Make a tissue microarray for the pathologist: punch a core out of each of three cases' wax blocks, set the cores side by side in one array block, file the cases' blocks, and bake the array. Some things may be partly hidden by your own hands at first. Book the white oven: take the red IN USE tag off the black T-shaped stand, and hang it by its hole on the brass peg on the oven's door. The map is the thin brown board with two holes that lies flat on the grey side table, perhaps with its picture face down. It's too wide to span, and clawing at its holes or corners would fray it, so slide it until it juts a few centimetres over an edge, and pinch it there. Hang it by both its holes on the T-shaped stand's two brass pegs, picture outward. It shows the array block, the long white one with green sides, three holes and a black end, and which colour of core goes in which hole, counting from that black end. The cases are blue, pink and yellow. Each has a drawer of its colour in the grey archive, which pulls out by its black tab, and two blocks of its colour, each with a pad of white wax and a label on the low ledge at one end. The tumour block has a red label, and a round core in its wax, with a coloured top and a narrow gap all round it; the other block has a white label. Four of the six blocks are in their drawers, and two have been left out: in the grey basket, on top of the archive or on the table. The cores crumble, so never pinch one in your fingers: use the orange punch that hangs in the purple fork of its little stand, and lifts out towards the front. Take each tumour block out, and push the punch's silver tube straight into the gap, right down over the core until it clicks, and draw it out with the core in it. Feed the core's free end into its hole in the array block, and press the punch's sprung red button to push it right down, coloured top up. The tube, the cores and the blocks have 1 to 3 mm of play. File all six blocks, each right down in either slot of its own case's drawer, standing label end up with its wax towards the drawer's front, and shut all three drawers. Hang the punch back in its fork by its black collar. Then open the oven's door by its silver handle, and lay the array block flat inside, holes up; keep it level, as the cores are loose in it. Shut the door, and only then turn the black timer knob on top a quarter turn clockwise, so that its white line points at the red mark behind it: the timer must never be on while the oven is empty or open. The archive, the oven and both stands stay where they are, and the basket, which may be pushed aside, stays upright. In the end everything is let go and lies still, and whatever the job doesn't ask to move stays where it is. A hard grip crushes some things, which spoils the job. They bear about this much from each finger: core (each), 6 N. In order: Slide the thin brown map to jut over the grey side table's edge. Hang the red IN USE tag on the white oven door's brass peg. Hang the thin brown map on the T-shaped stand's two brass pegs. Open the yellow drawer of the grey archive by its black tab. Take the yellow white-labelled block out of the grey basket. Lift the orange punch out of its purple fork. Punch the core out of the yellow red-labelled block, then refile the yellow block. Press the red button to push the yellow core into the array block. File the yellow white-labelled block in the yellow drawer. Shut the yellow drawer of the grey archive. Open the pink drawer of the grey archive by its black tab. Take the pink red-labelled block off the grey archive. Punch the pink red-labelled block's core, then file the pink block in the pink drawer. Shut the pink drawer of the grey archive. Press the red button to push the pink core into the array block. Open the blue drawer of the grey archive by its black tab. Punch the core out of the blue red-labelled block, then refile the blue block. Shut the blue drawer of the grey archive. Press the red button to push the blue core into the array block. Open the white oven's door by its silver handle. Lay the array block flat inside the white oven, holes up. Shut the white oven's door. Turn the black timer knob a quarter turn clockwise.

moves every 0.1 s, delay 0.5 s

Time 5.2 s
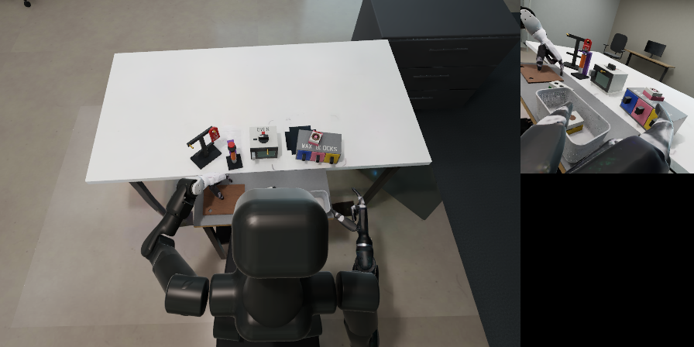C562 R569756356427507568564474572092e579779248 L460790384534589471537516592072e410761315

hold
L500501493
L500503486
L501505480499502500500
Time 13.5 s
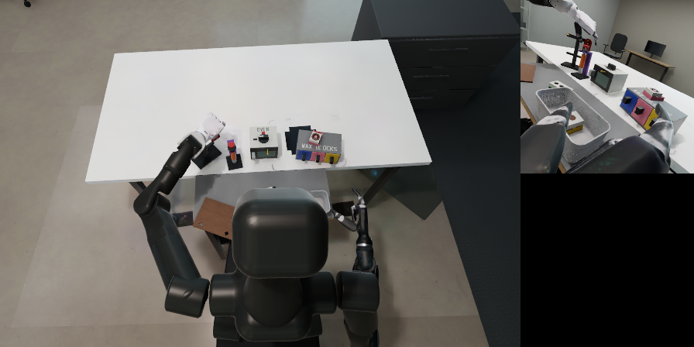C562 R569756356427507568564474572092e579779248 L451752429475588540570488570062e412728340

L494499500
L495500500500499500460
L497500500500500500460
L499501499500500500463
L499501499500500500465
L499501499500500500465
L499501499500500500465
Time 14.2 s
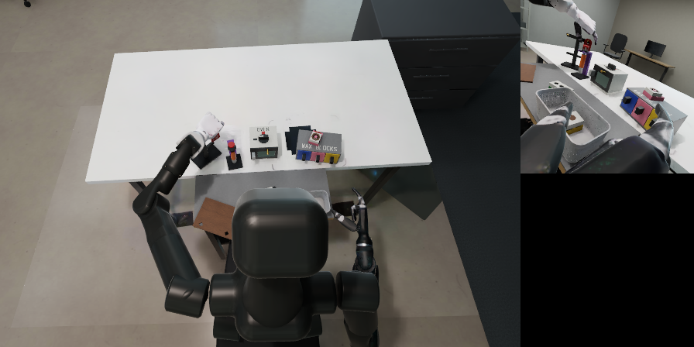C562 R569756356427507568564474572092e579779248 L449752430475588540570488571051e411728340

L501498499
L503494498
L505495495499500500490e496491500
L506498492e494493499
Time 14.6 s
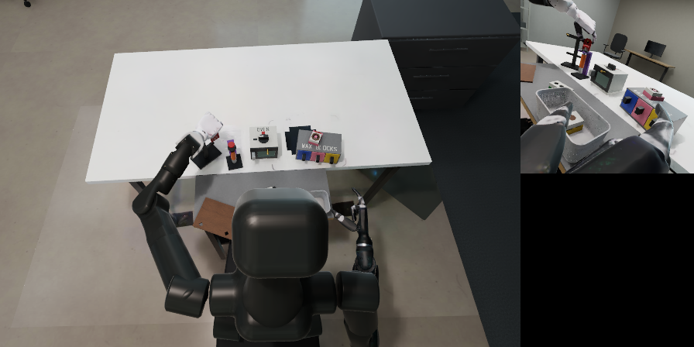C562 R569756356427507568564474572092e579779248 L449752430474588540569488571039e411727340

L506496491
L508496490
L512483491501500499490
L515471491
L522457492503503497490
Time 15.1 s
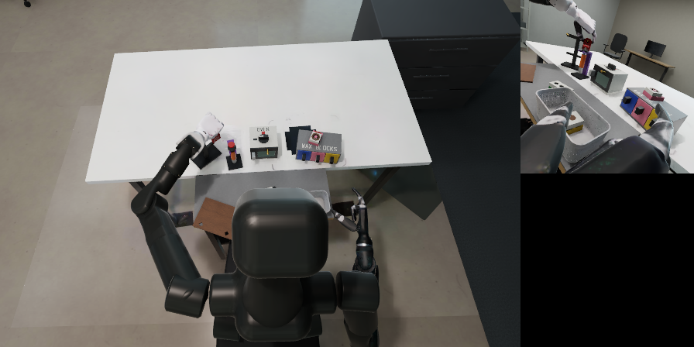C562 R569756356427507568564474572092e579779248 L451751428476589539570488571039e410726339

L530447494506506495490
L536446494508508494490
L541449494509510493490
L547456492509512491490
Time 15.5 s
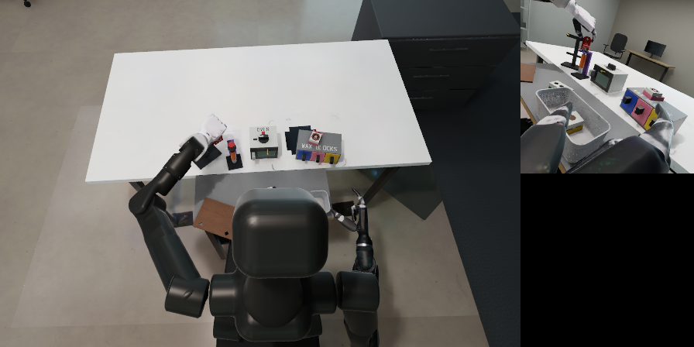C562 R569756356427507568564474572092e579779248 L454748425475589539569489571039e409725339

L552462491509513490490
L548483488506512492490
L542502486502511494490
L536513487500510496490
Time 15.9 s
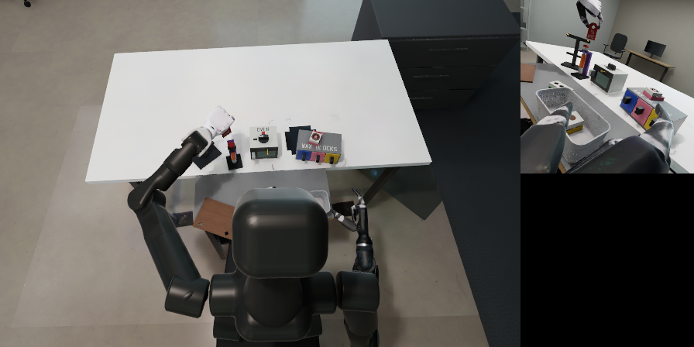C562 R569756356427507568564474572092e579779248 L464731422483587546574480565039e410720342

L527525488497509500490
L521533487496508503490
L517537487495508504490
L511526491496505503490
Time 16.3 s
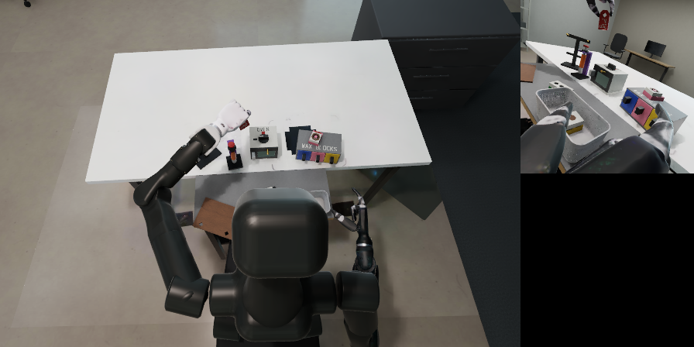C562 R569756356427507568564474572092e579779248 L481719419500583556580466550039e415719344

L509526491496504503490
L510531489495506504490
L512538487494507505490e502502500
L509527491496505504490e500497501
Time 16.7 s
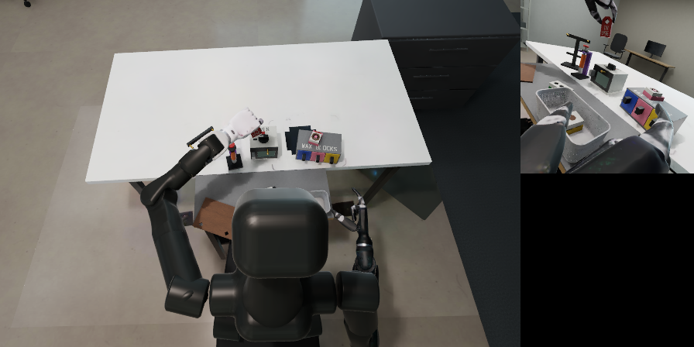C562 R569756356427507568564474572092e579779248 L491727414507584554585467541039e418723345

L506526491497505505490
L507527491497506504490
L509535489495507505490
L507525492496505504490
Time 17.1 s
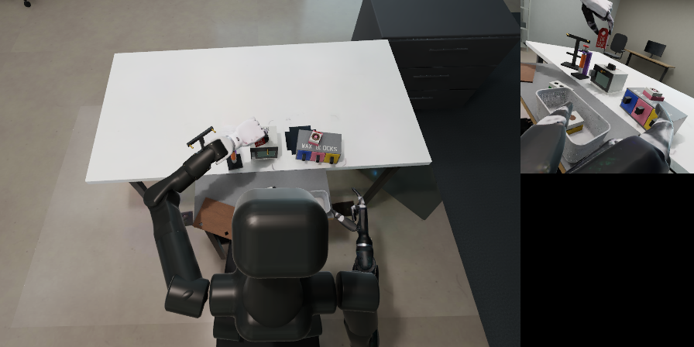C562 R569756356427507568564474572092e579779248 L495737411506587549589473536039e419726345

L508528492497505504490e504497503
L509531492497506504490e506497503
L507536492497506506490
L506522495498504503490
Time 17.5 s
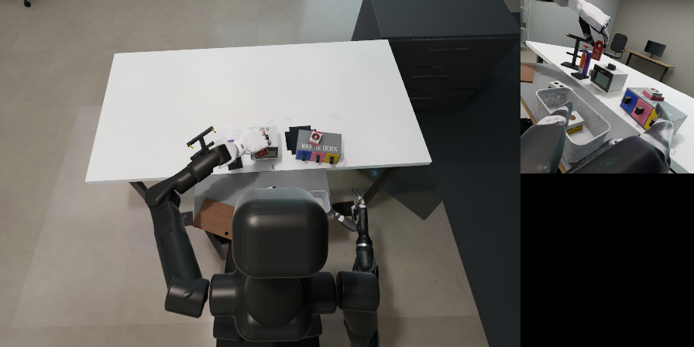C562 R569756356427507568564474572092e579779248 L497748408505590544593480531039e420726345

L509519498498503501490
L508519501e509497504
L508520501e510496505
L506517501
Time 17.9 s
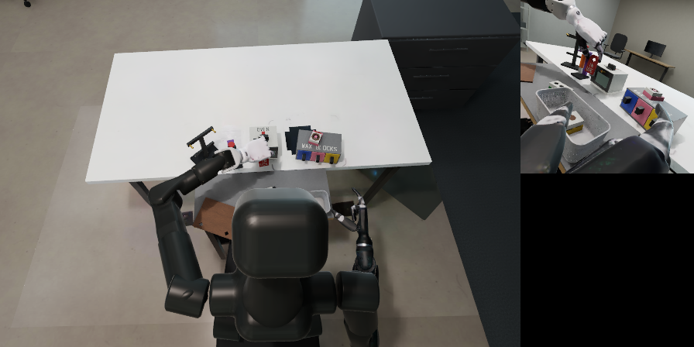C562 R569756356427507568564474572092e579779248 L499761405502592539596488525039e422727345

L506506502
L505501505
L503499507e506489505
L503498508e507486506
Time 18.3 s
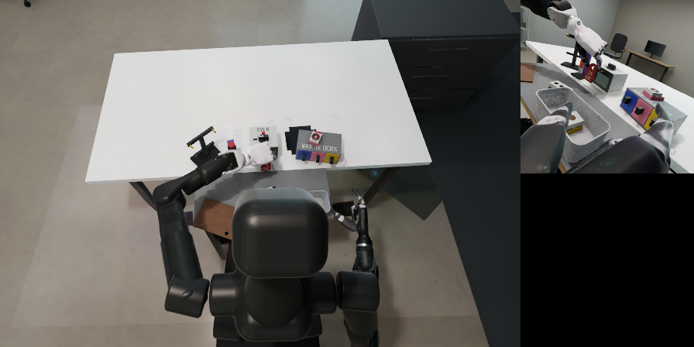C562 R569756356427507568564474572092e579779248 L501769404502593537597489522039e425728346

L502497509
L502496510
L503498508
L503499503
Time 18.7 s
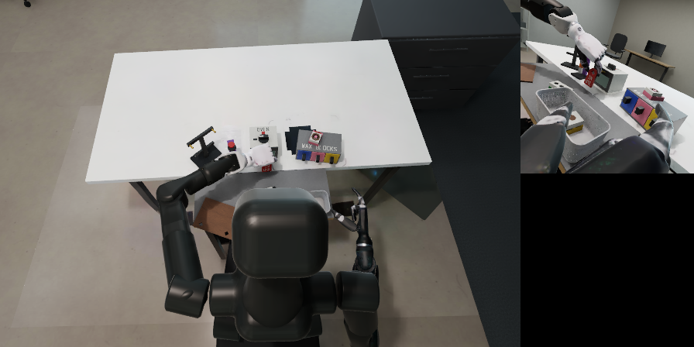C562 R569756356427507568564474572092e579779248 L502772405502593536597489522039e427728347

L503499500e503491503
L503499499e502492503
L501499501
L502498501
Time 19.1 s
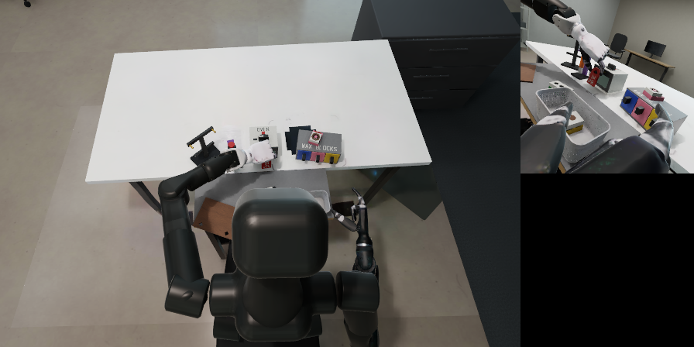C562 R569756356427507568564474572092e579779248 L502771409501593537597490523039e429724349

L502499500
hold
L502497505504499499490
L503496510507498498490
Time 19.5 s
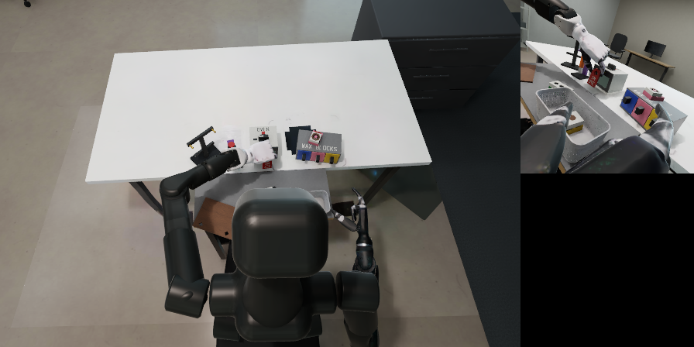C562 R569756356427507568564474572092e579779248 L503772409501593536597490522039e430722350

L503498510504499499490
L503500507
L502501507
L501501508e509491504
L501502507e510491504
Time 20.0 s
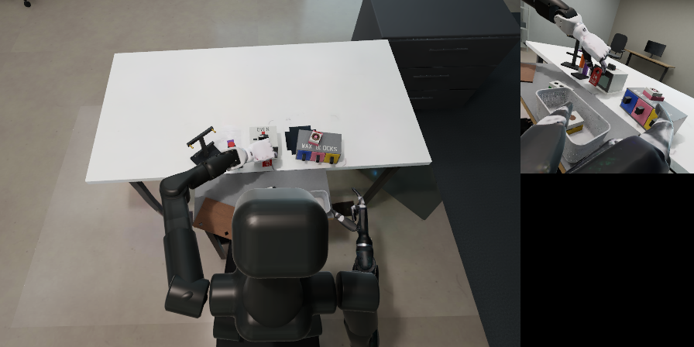C562 R569756356427507568564474572092e579779248 L503770411502592540597488523039e430722350

L501502508
L501502507
L502505502
L500507500
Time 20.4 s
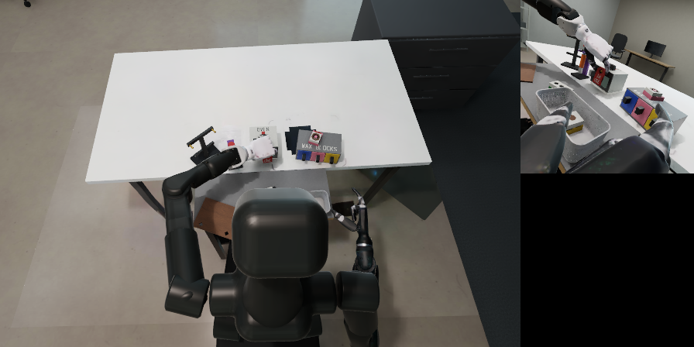C562 R569756356427507568564474572092e579779248 L503770414502591542596487523039e432722350

L500506500
L500504500e503497501
L500502501e503496501
L499503500
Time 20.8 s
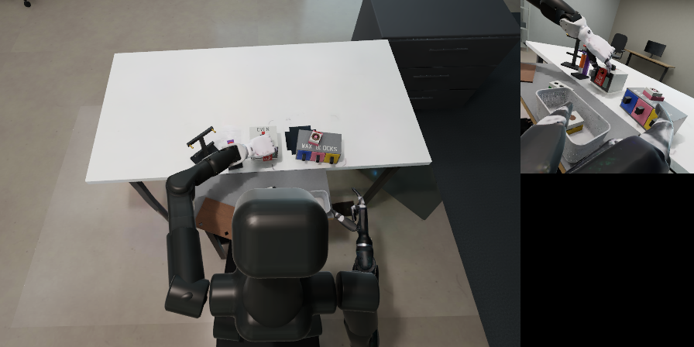C562 R569756356427507568564474572092e579779248 L503771417502591542597487522039e435720351

L499502500
L499503500
hold
R486504497500501498460 L500502500500500501522
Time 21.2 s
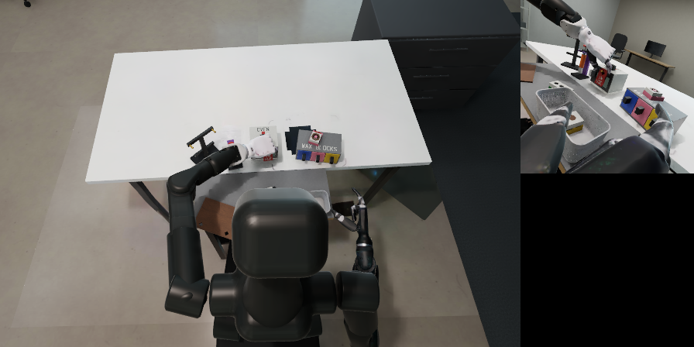C562 R569756356427507568564474572092e579779248 L504771417503591542597487522039e435720352

R473509495500501496460 L500502499500500501522
R457512491501501492467 L500502500500500500517
R452514489501501488487 L500501500500500500505
R447514487502498486494 L499491497
R448515487504497484500 L499482494500499499500
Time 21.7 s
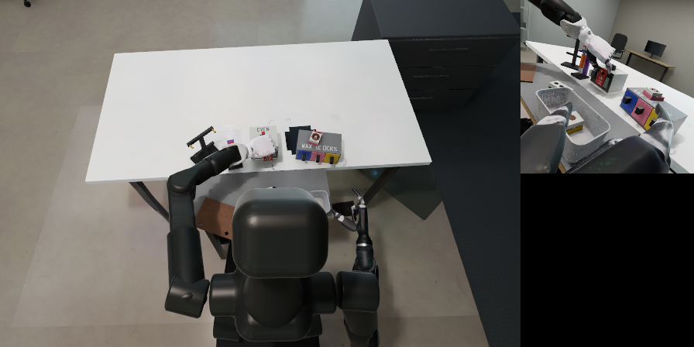C562 R569757356427508568564473572082e578779248 L504771417503591542597487522039e435719352

R447516487507493481500 L499478490
R447518488509490480500 L497477491e487478500
R448518489512487479500 L496476486499499499500e483477499
R448518490513484479500 L494475482499500499500
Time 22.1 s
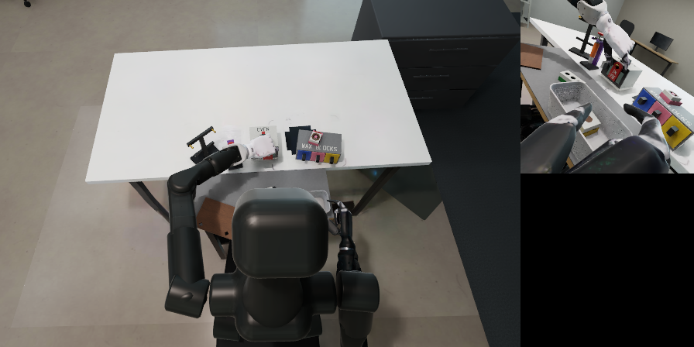C562 R552762353429519568558462572037e569780245 L504771417502591542597488522051e435719352

R449519491515482480500 L493479482494497493500
R451517493517480481500e533508535 L491485484489493488500
R451520494518478482500e537509547 L488488485485490483483
R453521496519477481500 L486491483483489481483
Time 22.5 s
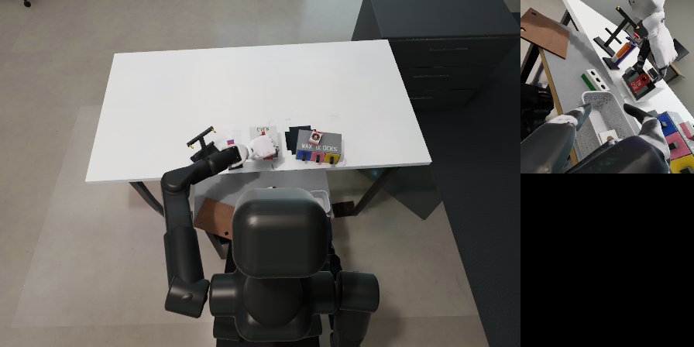C562 R531767348429531563536438570037e563780243 L504766413503591541596486524051e431715351

R453521499518478484500 L484495483481488480491
R450519500517479487500e510505563 L484496484480488480500
R451519501514482491500e504503561 L484497485480488480500
R456519505512485492500 L484497485480488480500
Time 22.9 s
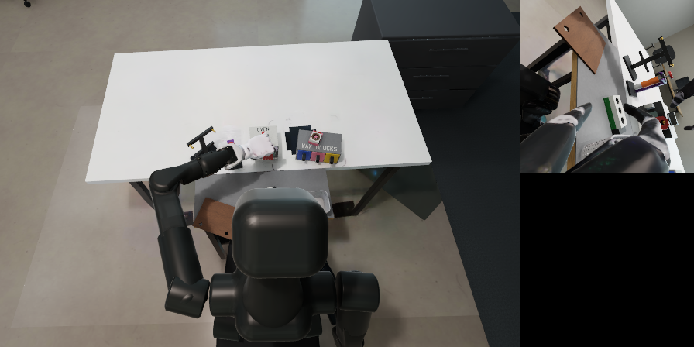C562 R509774342424538553501420559037e568782250 L503757406512594532592478531050e424712349

R464519509508493495500 L483499485480488479500
R464515506504497498500 L483500485480488479500
R476506503e491499523 L482501486480488479500
R488500501e504497520 L482500485480489479500
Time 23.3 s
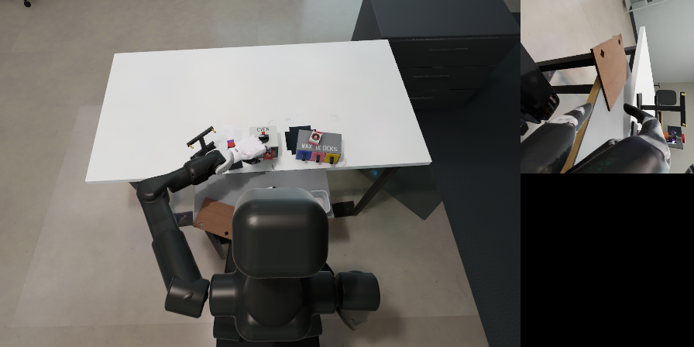C562 R489783338418543538471412536037e573784268 L499754401536593512577464553039e414717344

R500498504 L480500486481489479500
R503499505 L480501487481488479500
R501499501 L479503487481488479500
Re507497510 L478504485481489478500
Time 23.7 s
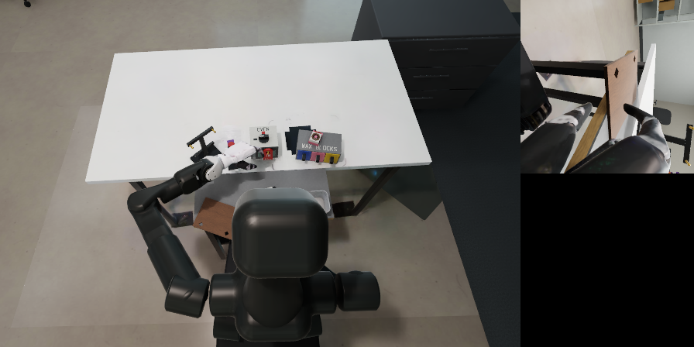C562 R476791339418546534461411526037e569785281 L493752395561579495556462574039e406725337

Re508497512 L475504485481489477500
R502500502 L472506486482489477500
R502500503 L468506486483490476500
L465507485483490476500
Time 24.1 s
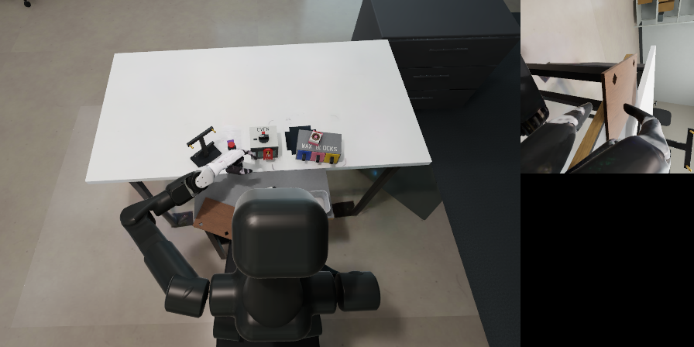C562 R474791340418546534461411525037e569784286 L487751391583555488533471590039e400733328

L458510487485490478500
L454512488487490479500
L454514491490493484500
Re504498507 L456515493493494489500
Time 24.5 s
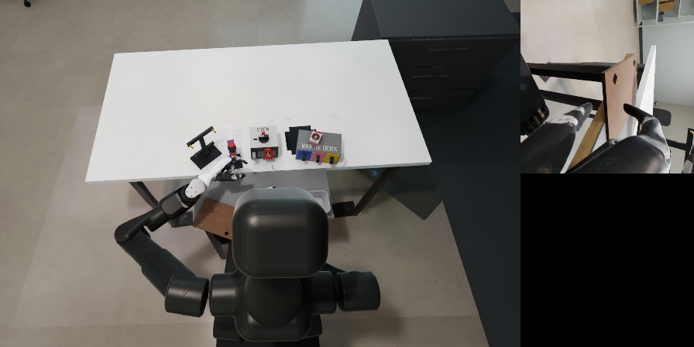C562 R474791340418546534461411525037e571784288 L479752386597522491512487598039e395742317

Re504498507 L472509497497496495500e496506480
L488504498e499505489
L497500499
hold
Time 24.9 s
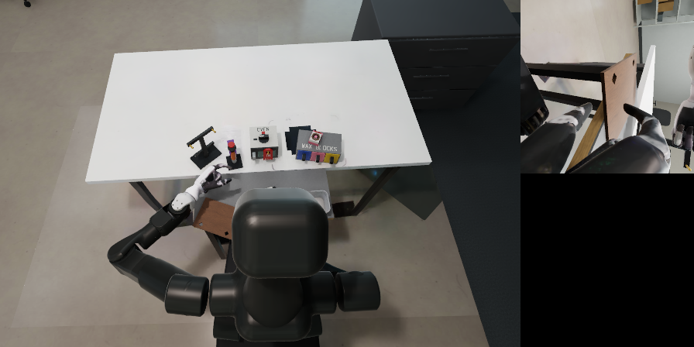C562 R474791340418545534461411525037e571784288 L465754381599490501500504600039e390748304

hold
hold
hold
hold
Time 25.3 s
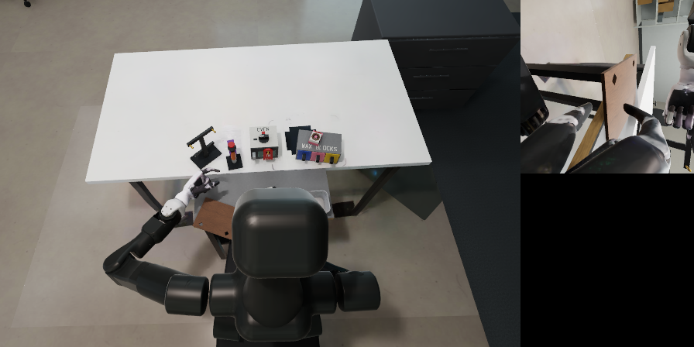C562 R474791340418545534461411525037e572783290 L455757381598483506495509600039e388749297

hold
hold
R495504501
R491508502
R491508503
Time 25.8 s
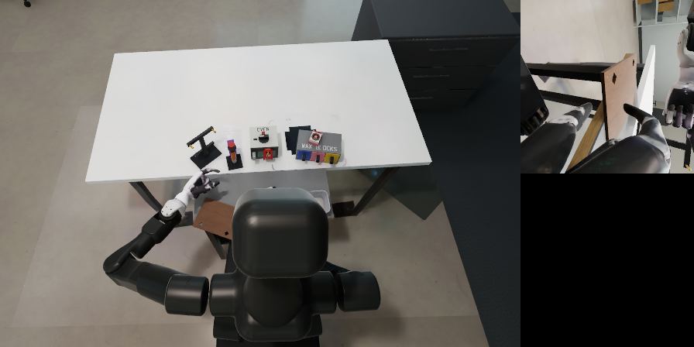C562 R474791340418545534461411525037e572783290 L455757380598483506495509600039e388749297

R489502502
R489500502
R489500502
R490500501
R490500501
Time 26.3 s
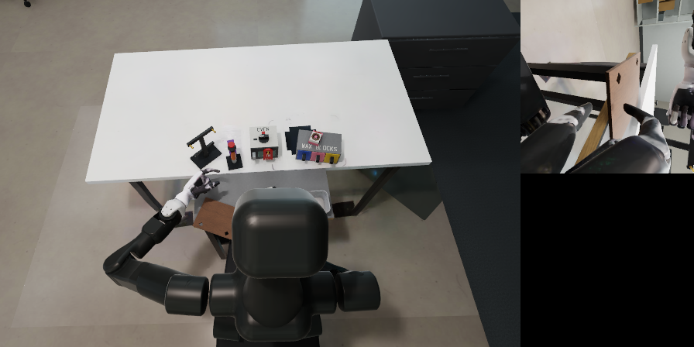C562 R474793341418546534461411525037e571783291 L455757380598483506496508600039e388749297

R490500501501500501500
R492500501
R495500500
R497499500
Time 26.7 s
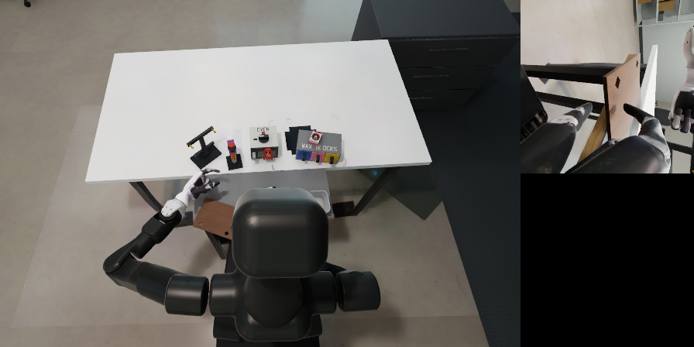C562 R470794342418546534462411526037e567784292 L455757380598483506496508600039e388749297

hold
hold
hold
hold
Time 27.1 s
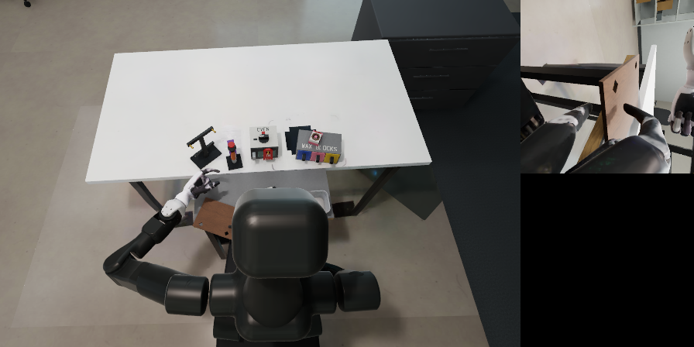C562 R468794342417545534463411526037e565784293 L455757380598483506496508600039e388749297

hold
hold
R500501500500501499466
R500500500500500499466
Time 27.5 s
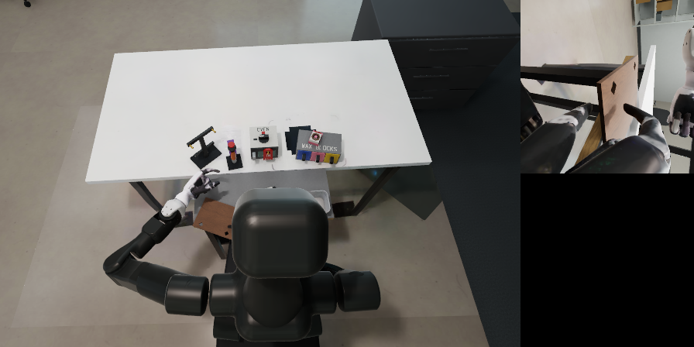C562 R467794342417544534463411525037e564784293 L455757380598483506496508600039e388749297

R500500499500500500493
R501502500
R501502500
hold
R503487500499501500500
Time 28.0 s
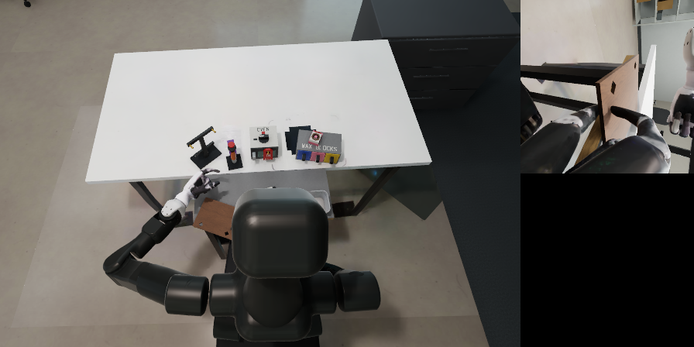C562 R467794342417544535463411525008e564784293 L455757380598483506496508600039e388749297

R505472501
R511461505
R516456510
R513472507
R507486504
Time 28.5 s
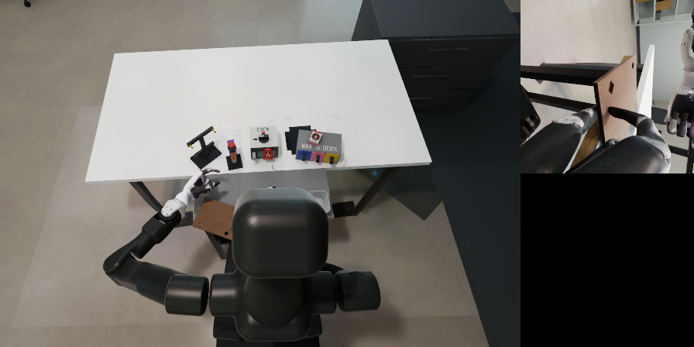C562 R467793342418545535462411525005e564784293 L455757380598483506496508600039e388749297

R502496501
R501496501
R500496501
R500496501
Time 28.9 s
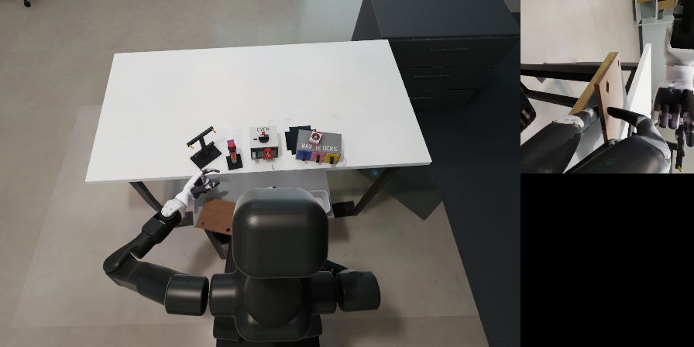C562 R470782344418546535461412527004e569783293 L455757380598483506496508600039e388749297

R500496501
R500497501
hold
hold
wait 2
